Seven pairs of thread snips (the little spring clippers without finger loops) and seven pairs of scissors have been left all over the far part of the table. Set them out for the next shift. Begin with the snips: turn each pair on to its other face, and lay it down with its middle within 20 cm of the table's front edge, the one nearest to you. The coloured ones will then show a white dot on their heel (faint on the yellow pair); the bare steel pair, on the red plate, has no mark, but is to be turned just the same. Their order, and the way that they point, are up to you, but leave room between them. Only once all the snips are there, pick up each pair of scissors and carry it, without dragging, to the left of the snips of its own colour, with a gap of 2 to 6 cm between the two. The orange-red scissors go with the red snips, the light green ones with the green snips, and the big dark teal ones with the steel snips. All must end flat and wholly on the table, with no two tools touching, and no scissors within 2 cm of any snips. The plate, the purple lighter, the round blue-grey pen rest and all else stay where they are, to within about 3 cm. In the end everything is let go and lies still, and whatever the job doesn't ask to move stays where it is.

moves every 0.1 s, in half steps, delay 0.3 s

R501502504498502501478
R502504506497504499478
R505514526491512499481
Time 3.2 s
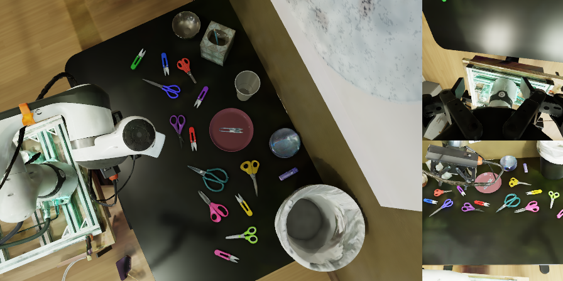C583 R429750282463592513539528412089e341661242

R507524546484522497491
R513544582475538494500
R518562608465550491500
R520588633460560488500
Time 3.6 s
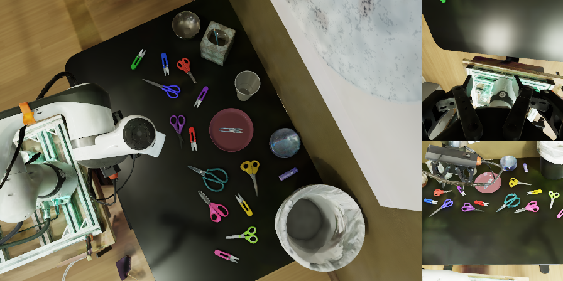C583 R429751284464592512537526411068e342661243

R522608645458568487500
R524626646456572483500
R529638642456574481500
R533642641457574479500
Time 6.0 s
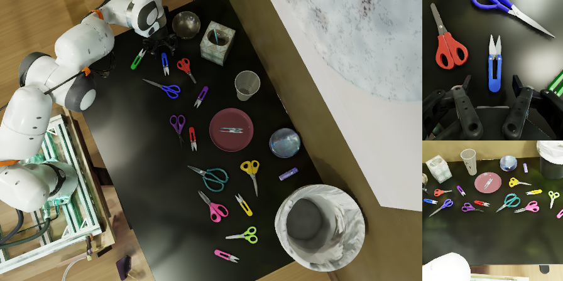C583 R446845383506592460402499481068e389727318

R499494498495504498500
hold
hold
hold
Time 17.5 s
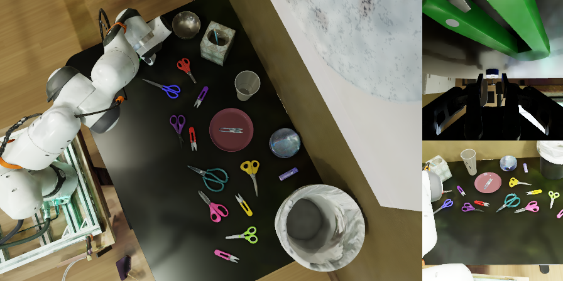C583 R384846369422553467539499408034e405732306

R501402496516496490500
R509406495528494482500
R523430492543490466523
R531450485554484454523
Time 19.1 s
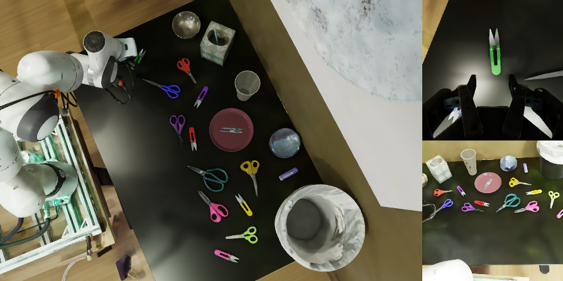C583 R411831373507597522584506445057e382682292

R496574501
R498584501
R501576502499508503500
R501564508499508503500
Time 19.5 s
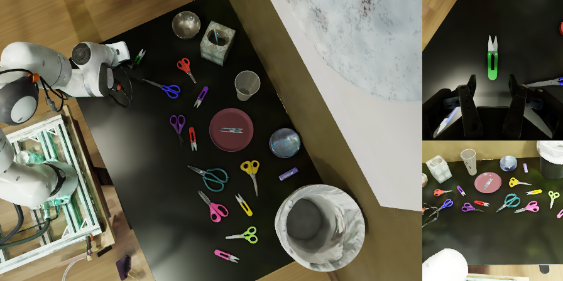C583 R411832373518594529587499451057e371683301

R500552513499508503500
R498548513499508503500
R498546513499508503500
R498548511499508503500
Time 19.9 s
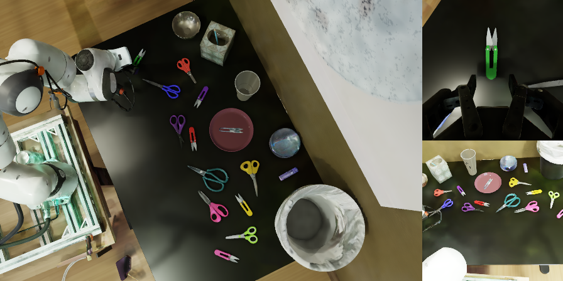C583 R411840372518594529588498452057e370689306

R499546509499510504500
R499546509499510504500
R499540509501510504500
R499536509501510504500
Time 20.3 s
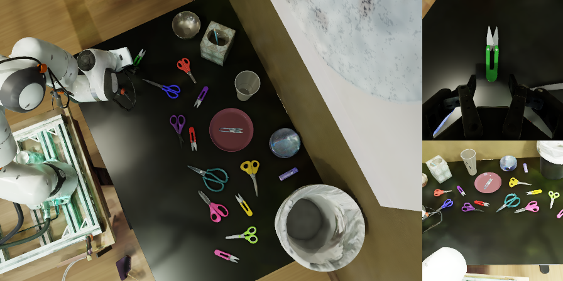C583 R411843372518594529588498453057e371691309

R498530507499510503500
R498528507499510503500
R496526508499510503500
R496524506499510503500
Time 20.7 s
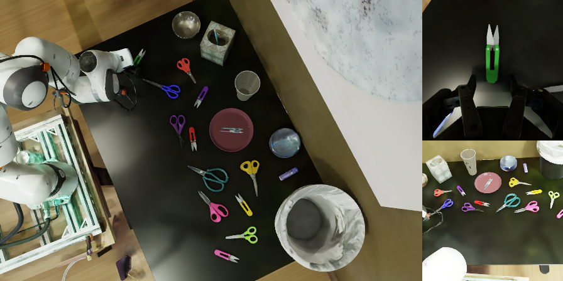C583 R411845373518594530588498453057e371694310

R496524506499508503500
R497518503499506503500
R499510503
hold
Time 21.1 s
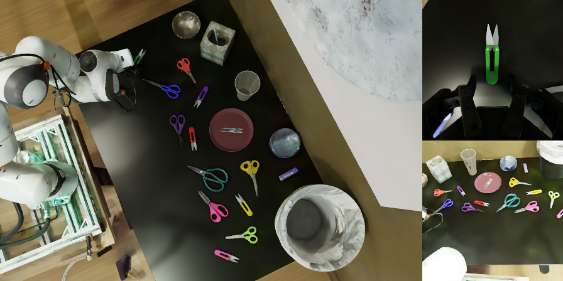C583 R411847373518594529587499450057e371695311

hold
R499496498
R499496496
R501496496
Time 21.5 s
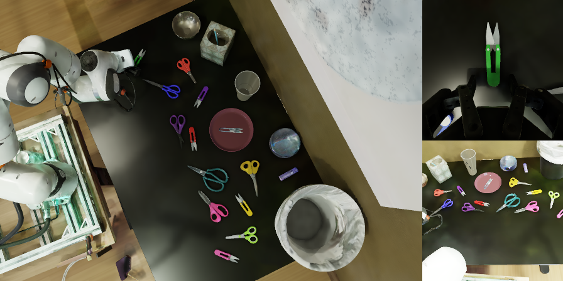C583 R411849374518594529586499449057e370697313

R501496496
R501496496
R501496496
R501496496
R499496498
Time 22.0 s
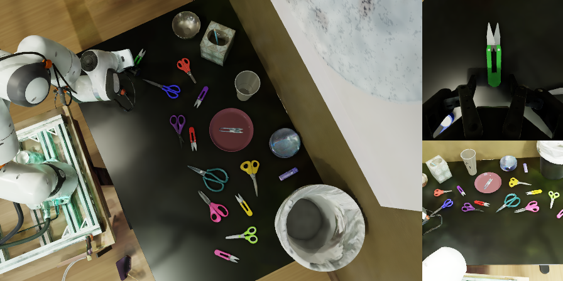C583 R410849374518594529586499448057e371697313

R499496498
R499494498
R499496498
R499496498
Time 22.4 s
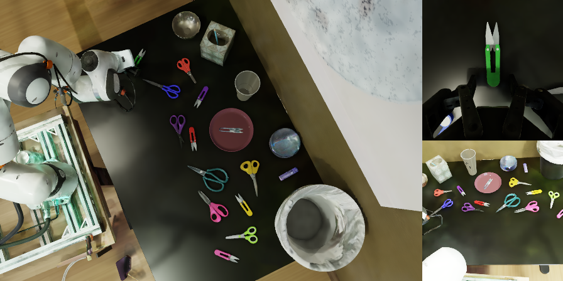C583 R411849374518594528585499448057e371697312

hold
R499500496
R499500496
R499500496
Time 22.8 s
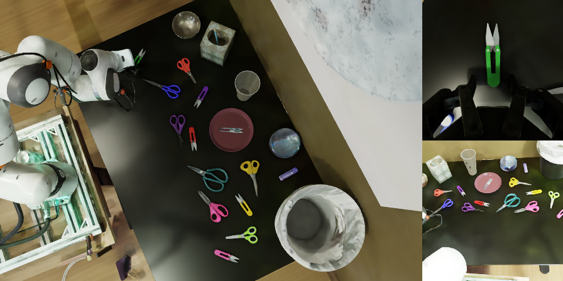C583 R411848374518594528585499448057e371696312

R499502496500498500460
R499502496500498500460
R499500498500498500460
R500500500500498500460
R501500502502498499467
R501500502502500499478
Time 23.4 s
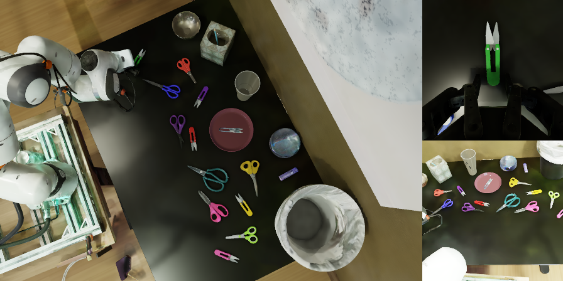C583 R411849373518594528586499448038e371696312

R499500503502500499480
R499500503502500499480
R499490503502500499480
R499480503
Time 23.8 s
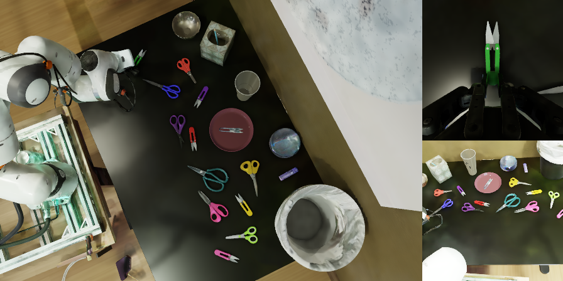C583 R411849373518594528586499449020e371696312

R499446503
R500414500
R501388489499500503490
R502372476495500504490
R508376442491502511490
R512392418491504516490
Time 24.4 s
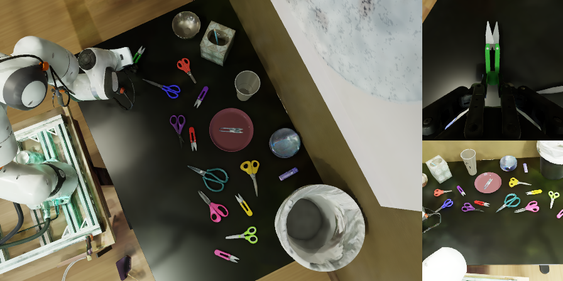C583 R411842375518594530586500449020e371692308

R513422420490504514490
R519454401489506517490
R510480412489506517490
R508494400487508523490
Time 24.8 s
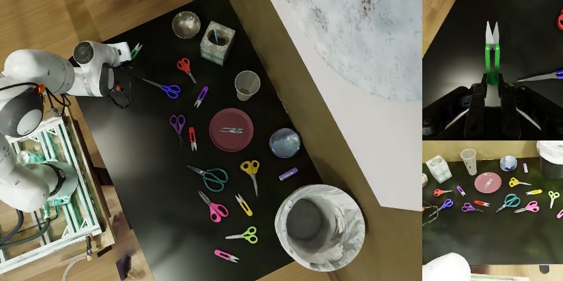C583 R411826370513595527585504448020e376679291

R505498420490506520490
R513496394488510525490
R519496369484512533490
R527494343479514539490
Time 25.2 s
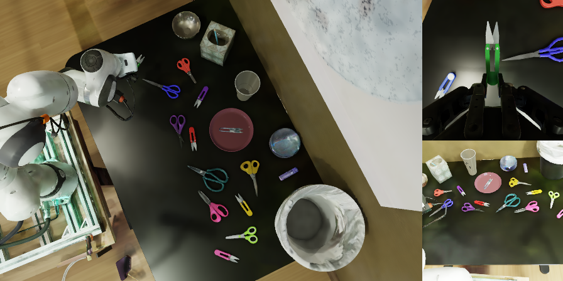C583 R414822355505598522584508446020e382673276

R533490330478514539490
R533488330478516539490
R530488335479516539490
R529486344478516539490
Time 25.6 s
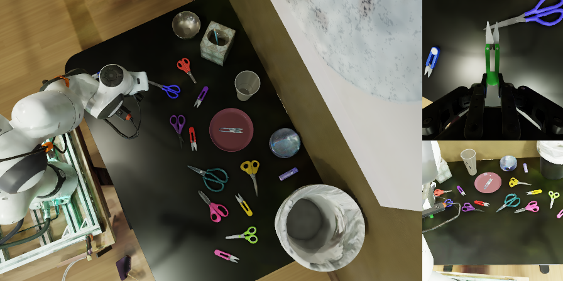C583 R417823334489599512579516440020e385671264

R535484349478516539490
R542484350478516539490e532514470
R550486348477514537490e546524467
R553492345474514536490
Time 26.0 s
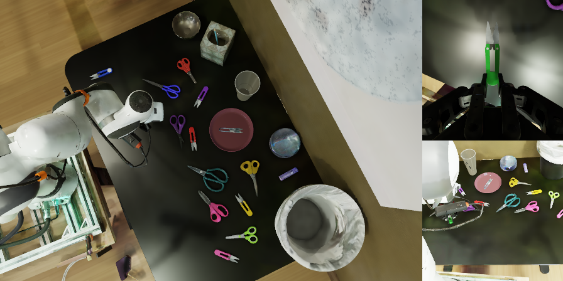C583 R421823304469595499570523433020e385669254

R551498345473512539490
R551506345471512539490
R555512344471512539490
R556516341471514539490
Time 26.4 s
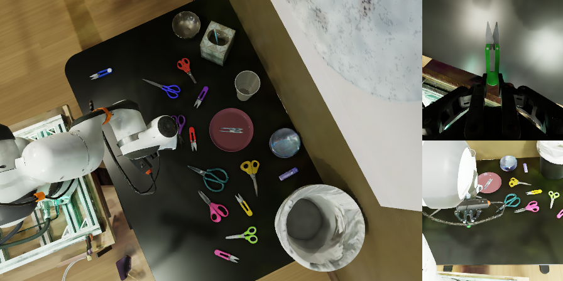C583 R425820277451587489561525425020e388671249

R557520339469514540490
R558522336467512539490
R560522336465512539490e609614473
R560524336464510538490e609626480
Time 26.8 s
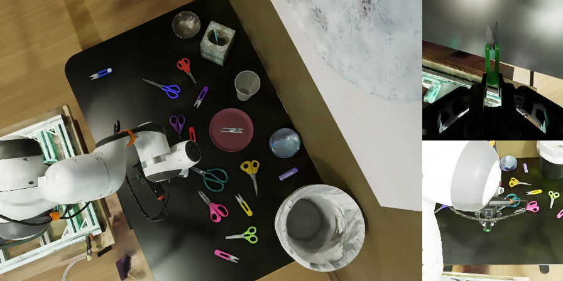C583 R429818250435573480552524418020e397677243

R561524333462508538490
R563524333462504538490
R563524333460504539490
R564530334460502537490
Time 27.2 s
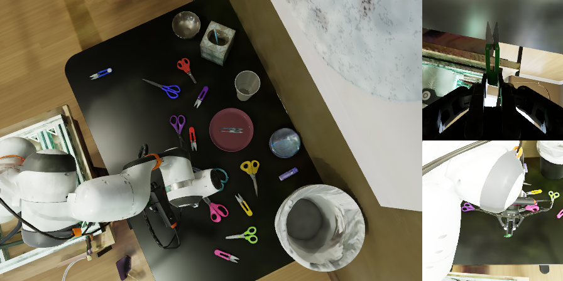C583 R434817223422556473543519412020e408689237

R563536337460502537490
R560546359465500533490
R554556380468498530490
R549560420475498521490
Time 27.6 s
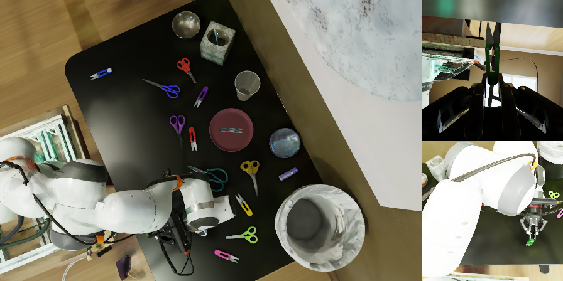C583 R439817196412536467538510408020e419705233

R542558450480496515490
R537550477486496509490
R531538492489496506490
R525532500491496505490
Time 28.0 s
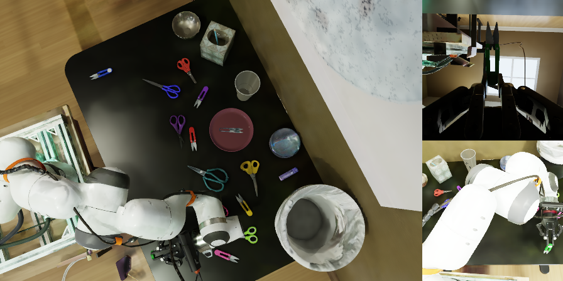C583 R442821178408520465536504407020e426725230

R522528501492496503490
R532540506494496502490
R542550511496496499490
R557564519496496495490
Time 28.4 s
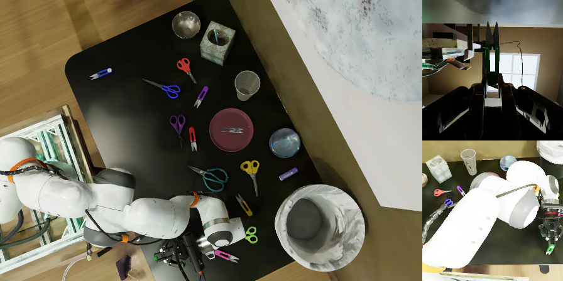C583 R444826176408517465536503407020e427735230

R568576525499496490490
R575586529504496480490
R576594531507496470490
R567598530510500463490
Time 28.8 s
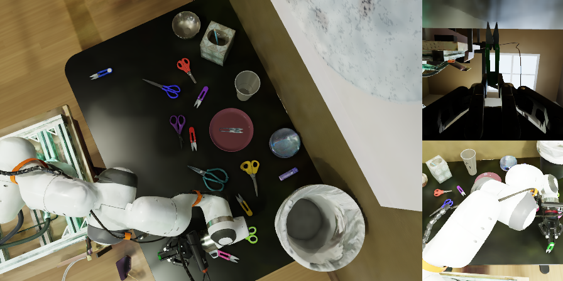C583 R449827177408518465536503407020e427740231

R560600528514500455490
R549600521515502452490
R536592519513504451490
R518574517510506461490
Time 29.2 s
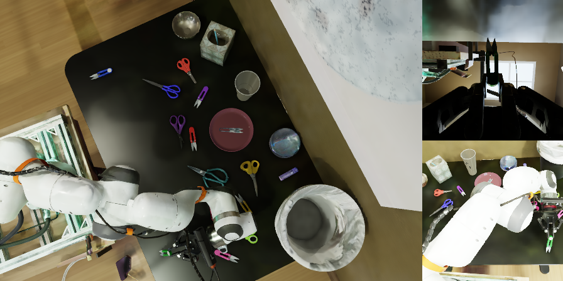C583 R458832180411527463539503408021e428746232

R506558519506508468490
R499544522503508478490
R497538522501506483490
R498536524500506487490
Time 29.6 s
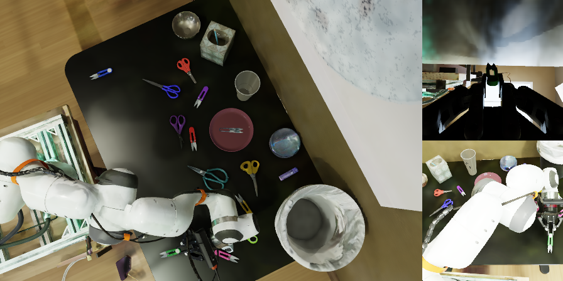C583 R464841180418545465541503409021e427741230

R498538524499506490490e501494510
R497538522499506490490e503500509
R499536522497506491490
R499528515496504493490
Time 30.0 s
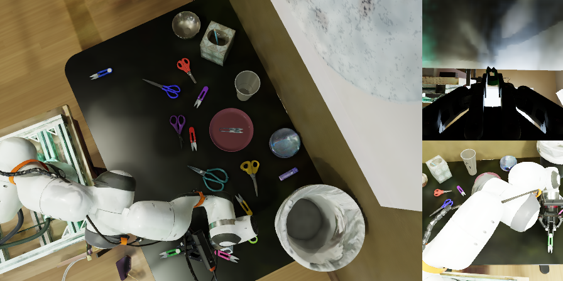C583 R464841180420550466540503409020e427737228

R499516511
R502506506
hold
R504498499
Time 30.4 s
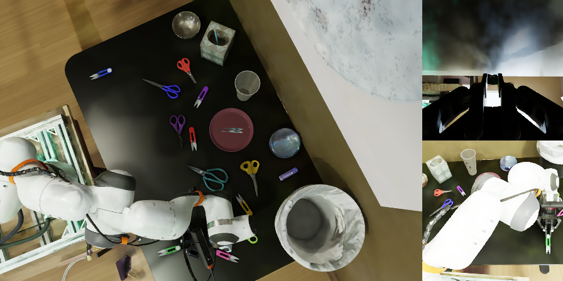C583 R463846182421553468538501408020e427736229

R503498497
R503498497
R503498497
R501498497
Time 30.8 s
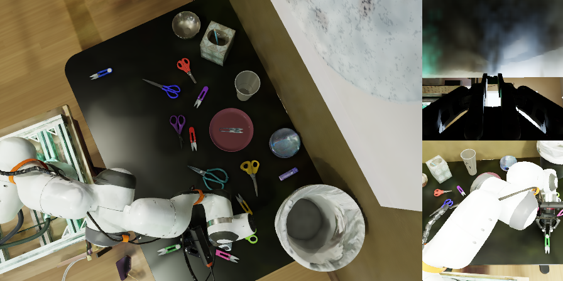C583 R464846183421553468538500407020e427736230

R501498497
R501496497
R501496497
R501498497
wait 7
R499496498
R498496501
R498494501500498500514
R498494501501498502513
R498492501501498502513
R496492501501498502506
R496486501
R496482501
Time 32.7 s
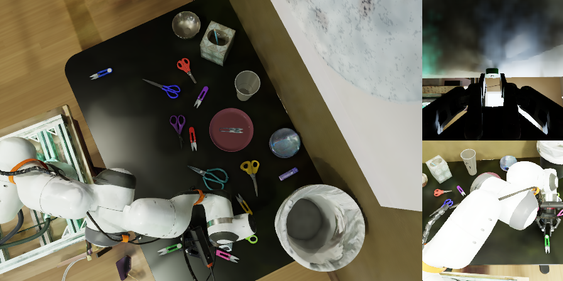C583 R464846183422553468538500407031e427736230

R494462500
R492444501
R492426503500500500500
R494414502499500496500
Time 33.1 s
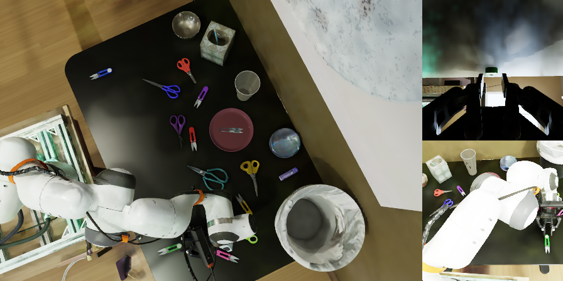C583 R465845183422554468538499407034e427735230

R504414501497504480500
R514420497495508466500
R530444496491516444523
R541466497492522427523
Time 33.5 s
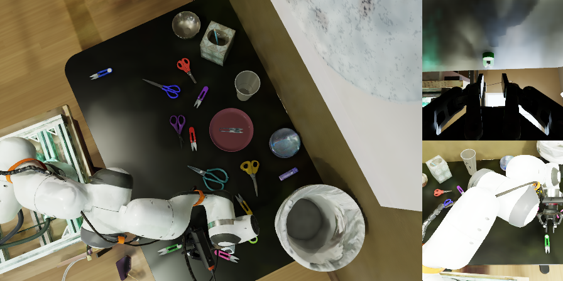C583 R467837182424556467538497407034e426728229

R547486501494530415520
R548494505497536410511
R549498509503540408500
R551498512506542407500
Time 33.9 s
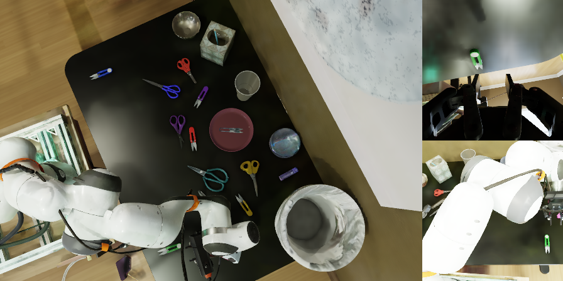C583 R477829178441574468530483406051e421712228

R551498514511544409500
R554496515516544410500
R550496517520542417500
R548498515523538425500
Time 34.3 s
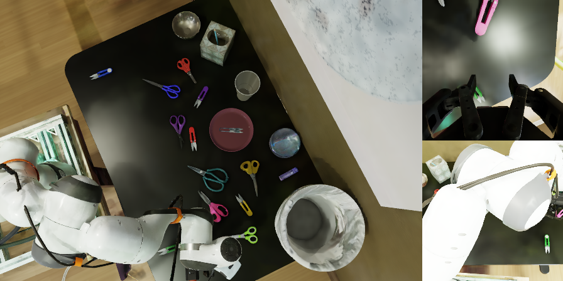C583 R490829175478594475502474403057e412698223

R536510517520530440500
R527522516518524454500e494514470
R515542520514516472500
R512560521511510483500
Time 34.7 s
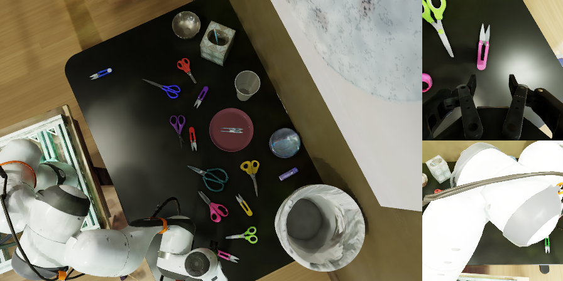C583 R500829173517597483475487404057e406694218

R509570520506504492500
R508572516505502496500
R508562512
R513550506
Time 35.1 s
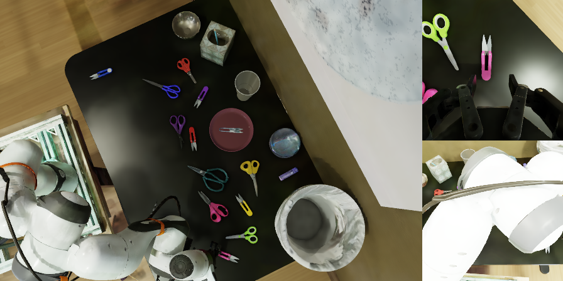C583 R502833174530594486465497406057e406696215

R516540503
R515536501
R513534502
R511536502
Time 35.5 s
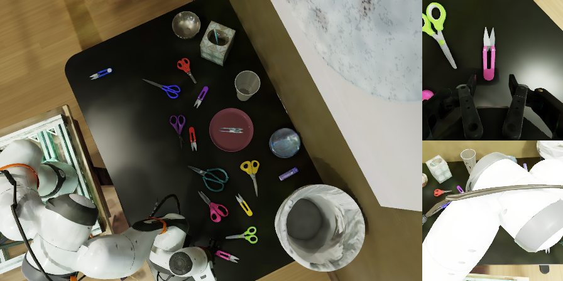C583 R502841175530595488465499406057e409701213

R512536504
R510534505
R512530504
R512524504
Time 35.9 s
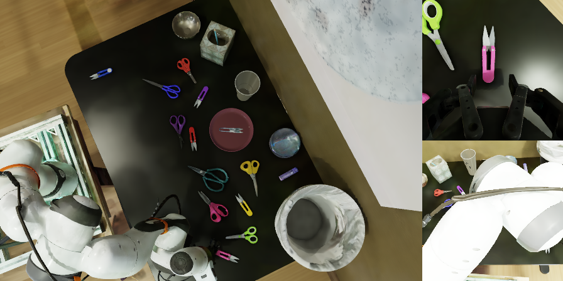C583 R502844175530595488465499406057e410703212

R512518504
R510516505
R510514505
R508512506
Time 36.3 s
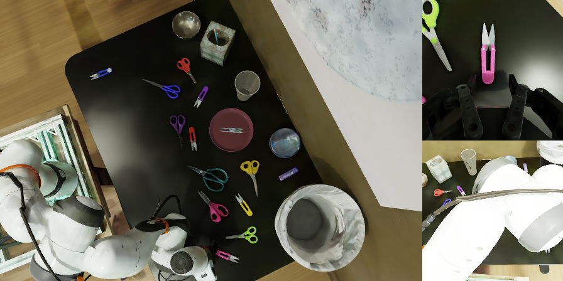C583 R502847175530595488465499406057e411705212

R506510504
R503504501
R502500499
hold
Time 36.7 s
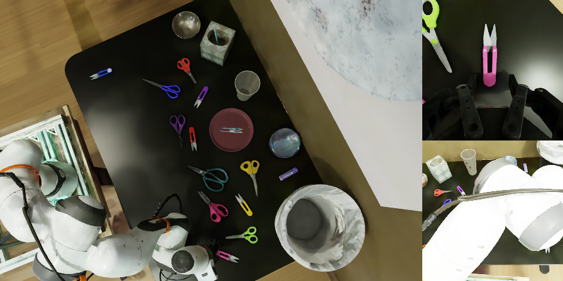C583 R503848175531594488465499406057e412707212

hold
hold
hold
hold
